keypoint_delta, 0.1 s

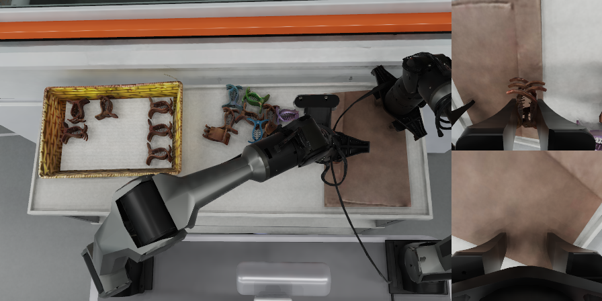R 265 906 312, -2 100 4, -46 -4 89, 51. L 130 850 223, 31 93 19, -95 29 13, 19. Camera 846, -9 96 25, 100 9 0

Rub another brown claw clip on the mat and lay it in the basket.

R501503494502497495504503486 L435462496516490516480501521
